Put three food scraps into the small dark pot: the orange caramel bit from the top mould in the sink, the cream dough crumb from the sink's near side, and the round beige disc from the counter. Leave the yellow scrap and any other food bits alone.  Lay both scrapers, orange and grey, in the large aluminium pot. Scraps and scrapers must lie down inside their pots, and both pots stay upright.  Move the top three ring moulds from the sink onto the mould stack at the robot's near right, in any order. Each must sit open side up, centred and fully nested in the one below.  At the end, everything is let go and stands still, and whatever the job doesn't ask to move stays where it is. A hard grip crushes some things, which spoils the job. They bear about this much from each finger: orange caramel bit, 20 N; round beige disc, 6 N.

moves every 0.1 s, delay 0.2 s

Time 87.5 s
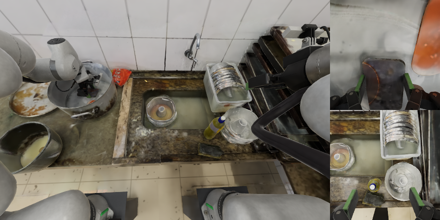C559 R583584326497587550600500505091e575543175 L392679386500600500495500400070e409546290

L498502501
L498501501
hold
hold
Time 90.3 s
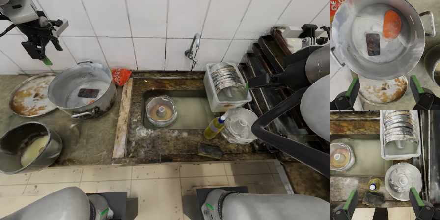C559 R583584326497587550600500505091e575543175 L391602372499600500495500400090e424520256

L501499498
hold
hold
hold
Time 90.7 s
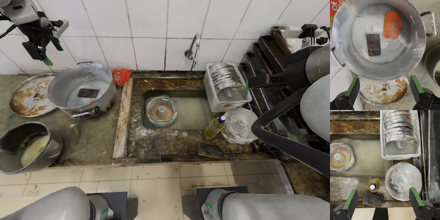C559 R583584326497587550600500505091e575543175 L392602372499600500495500400090e424520257

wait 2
R492508504498500500473
R484517507497500500473
R476523512496500500476
R476523512496500500488
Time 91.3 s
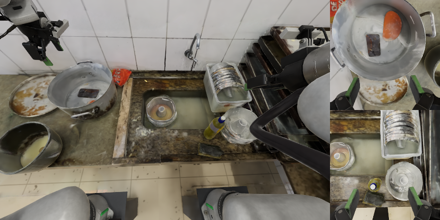C559 R581586326497588548600500505082e575542176 L392602371499600500495500400090e424520256

R476523511496500500500
R476523512496501500500
R476523512496501500500
R475523512496500500500
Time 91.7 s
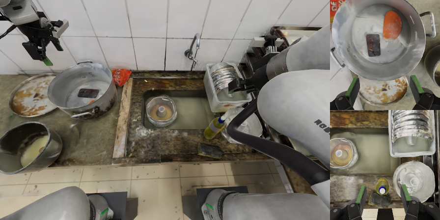C559 R572596331497591542600500505064e576535184 L392602371499600500495500400090e424520256

R476522512496500500500
R476522512496500500500
R476522512496500500500
R475523512496500500500
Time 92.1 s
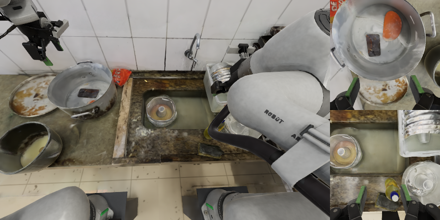C559 R562606335498593536600500505064e575527195 L392602371499600500495500400090e424520256

R475523512496500500500
R476522512496501500500
R476522512496501500500
R475523512496500499500
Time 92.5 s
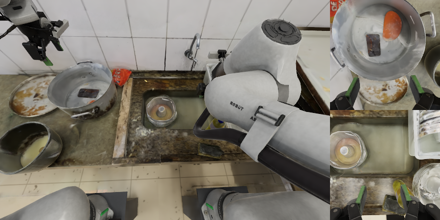C559 R552616340498595530600500505064e573520209 L392602371499600500495500400090e424520256

R475523512496500500500
R476523513496500500500
R477522512496500500500
R476523512496500499500
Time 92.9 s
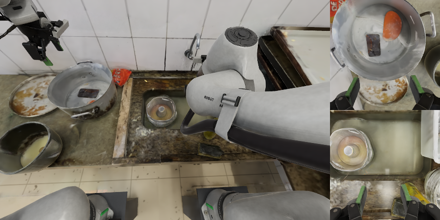C559 R542626344498597524600500505064e570517224 L392602371499600500495500400090e424520256

R476523512496500499500
R476523513496501500500
R477523513496501500500
R477523513496500499500
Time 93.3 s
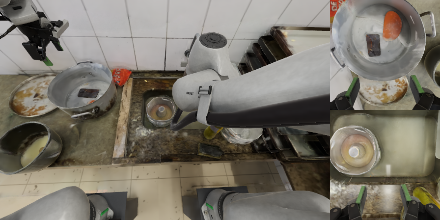C559 R532636349499598518600500505064e567516240 L392602371499600500495500400090e424520256

R477523512496500499500
R476523513496500500500
R477523512496500500500
R476522512495500499500
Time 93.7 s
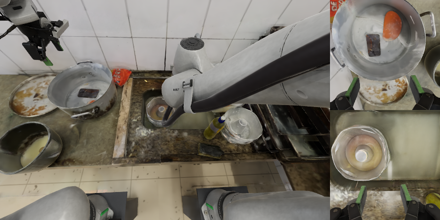C559 R522646354499599512600500505064e564519256 L392602371499600500495500400090e424520256

R476523512496500499500
R476523513496500499500
R480526510496500500500
R483524509496501499500
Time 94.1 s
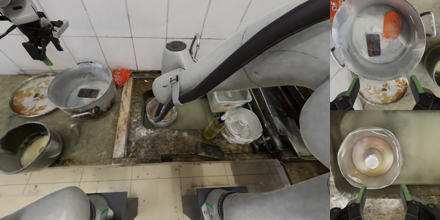C559 R512656358499600506600500505064e561524270 L392602371499600500495500400090e424520256

R490516507
R493513505
R495513503499500500500
R495515503
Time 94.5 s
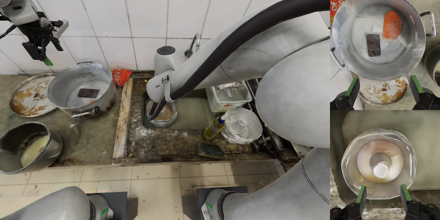C559 R506665361500600501600500504064e558530281 L392602371499600500495500400090e424520256

R495513504
R497507503
R499505502
R500506502
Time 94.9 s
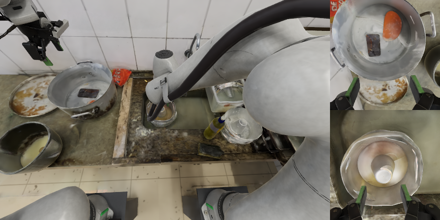C559 R505670362500600500600500504064e556533284 L392602371499600500495500400090e424520256

R500508502
R499509501
R499508501
R499504501
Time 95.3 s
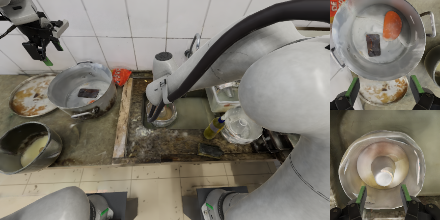C559 R505673362500600500600500504064e556534286 L392602371499600500495500400090e424520256

R499501502
hold
hold
hold
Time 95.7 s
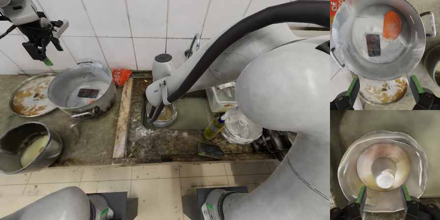C559 R504674362500600500600500504064e555536287 L392602371499600500495500400090e424520256

hold
R501509501
R501515501
R500514502
R499509502
R500507501
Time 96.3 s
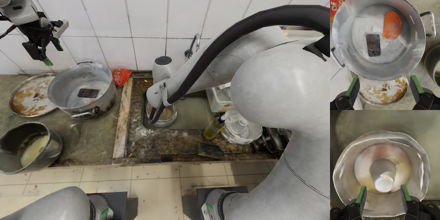C559 R505679362500600500600500504064e555537289 L392602371499600500495500400090e424520256

R500510500
R500510501
R500505502
R499504501
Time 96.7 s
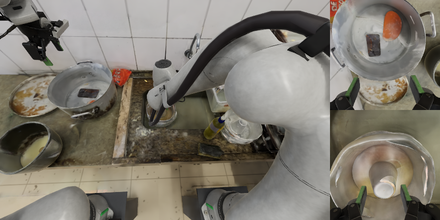C559 R505682362500600500600500504064e554539291 L392602371499600500495500400090e424520256

R499506501
R499507500
R500504501500500500460
R500501501500500499460
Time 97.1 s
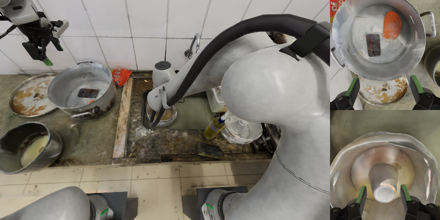C559 R504685362500600500600500504064e553540292 L392602371499600500495500400090e424520256

R500500501500500499460
R500500500500500500470
R500500500500500500470
R500500500500500500470
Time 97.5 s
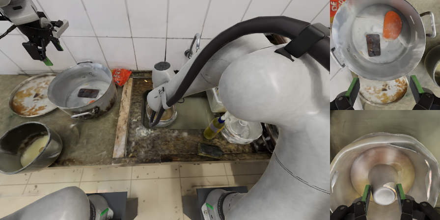C559 R505685363501600500600499504051e553541292 L392602371499600500495500400090e424520256

R500488500
R500476500
R500456499
R500447497
R504444496
